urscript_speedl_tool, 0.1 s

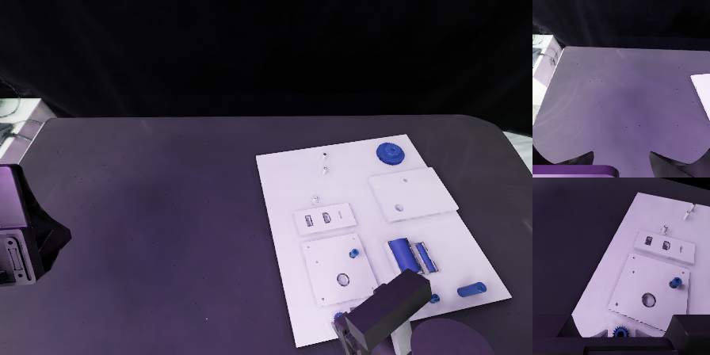R 131 461 33, -39 65 65, 85 0 52, 36. L -258 277 97, -8 68 73, 100 2 9, 73. Camera 491, 1 84 55, 100 -1 0

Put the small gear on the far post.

speedl(in_tool([0.003, -0.005, 0.002, -0.02, 0.00, 0.01]), a=5) # right
rq_move(131) # right
speedl(in_tool([0.000, 0.000, 0.000, 0.00, 0.00, 0.00]), a=5) # left
rq_move(0) # left
